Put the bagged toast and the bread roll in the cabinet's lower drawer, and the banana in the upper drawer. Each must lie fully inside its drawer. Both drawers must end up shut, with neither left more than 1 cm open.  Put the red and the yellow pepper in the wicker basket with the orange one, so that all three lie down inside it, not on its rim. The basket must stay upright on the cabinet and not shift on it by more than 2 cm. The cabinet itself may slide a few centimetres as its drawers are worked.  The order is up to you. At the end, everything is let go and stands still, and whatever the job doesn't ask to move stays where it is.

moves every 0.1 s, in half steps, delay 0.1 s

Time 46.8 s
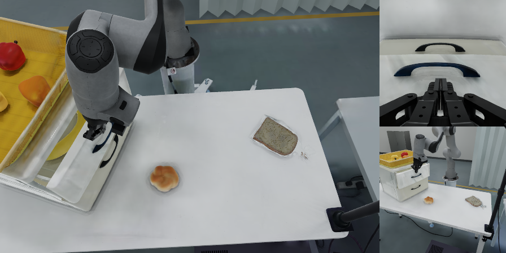C560 R429647331470595511472502404001e464558439

R439488527498496506499
R441488528498496506499
R452490524498496506499
R463490522496496505499
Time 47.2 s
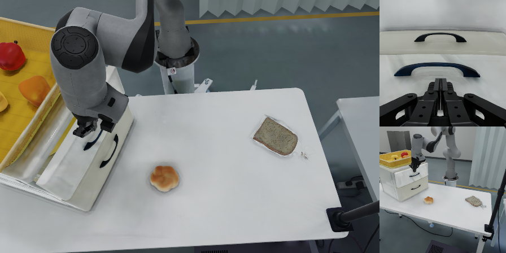C560 R423646332470595511473503404001e463558440

R473490519495498507499
R475490518498498506499
R475490518498498506499
R475490518498498506499
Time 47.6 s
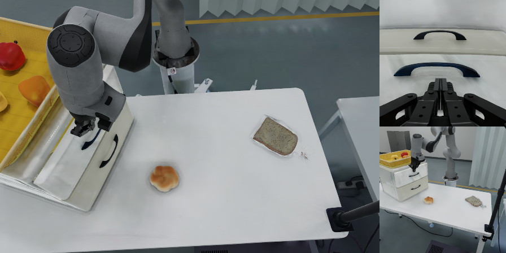C560 R423646332470595510473502404001e463558441

R475490518498498506499
R475490518500498506499
R475490518500498506499
R475490518500498506499
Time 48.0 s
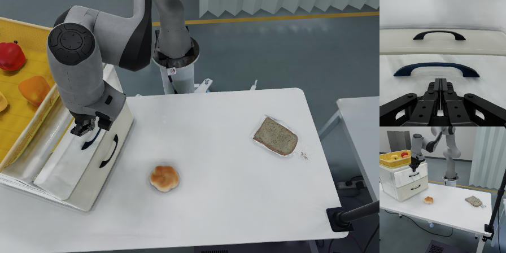C560 R423646332470595509473501404001e463557441

R475490518500498506499
R508496507
R539502499500498504499
R561542483500492496540
R581582470499490487540
R585624461498486478540
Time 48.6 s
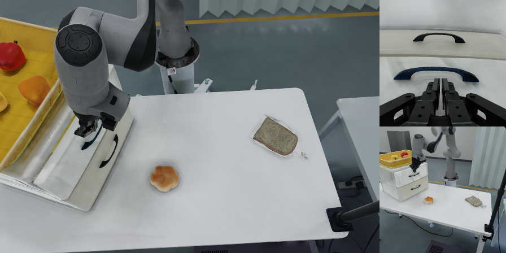C560 R427649331470595508477501403013e463558440

R581652455497484471539
R573664452498482467531
R567664452496480466522
R563660450496480466514
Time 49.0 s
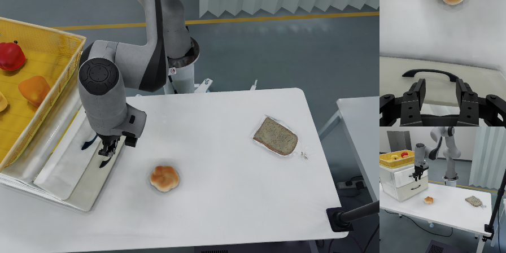C560 R437671325482598505487502401046e462564432

R566658449495480465506
R563650452495484470500
R559642455493486474500
R552630461495492481500
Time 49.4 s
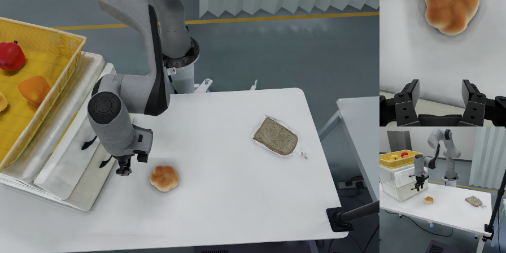C560 R443694321494600502497501400052e458572423

R546620467497496486500
R554594472498498488500
R564572474499500491500
R580540474499500493500
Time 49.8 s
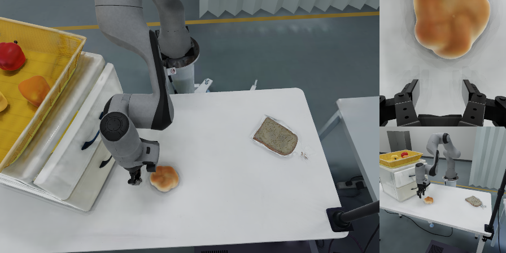C560 R448710320498600501500501400052e456580417

R591518476
R606506478
R613502481
R619502483
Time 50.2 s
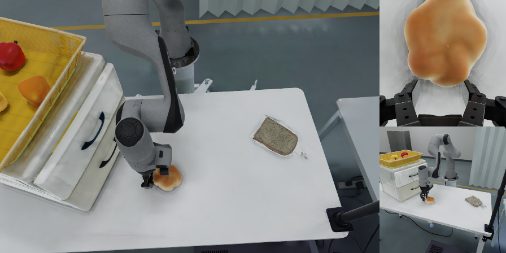C560 R460712319500600501501501400052e459582415

R618504485
R616504486
R615504488
R613506487
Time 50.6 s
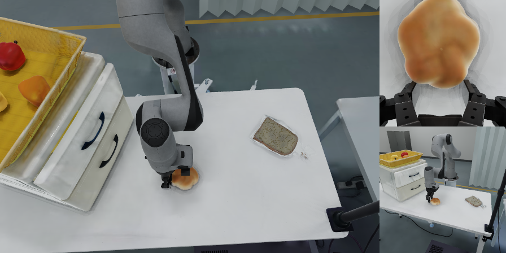C560 R476712318500600500501500400052e465582414

R613506487
R615508488e548520487
R615508488e549522485
R586508489
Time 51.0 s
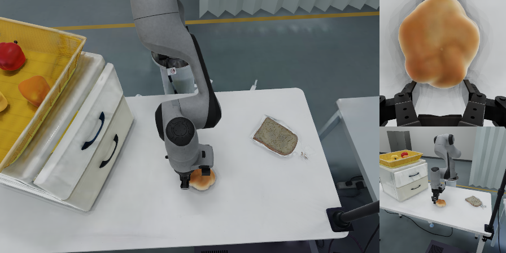C560 R491711318500600499502499400052e470582413

R553508491503506499500
R523508492503508499500
R507508492503508499500
R507508492503508499500
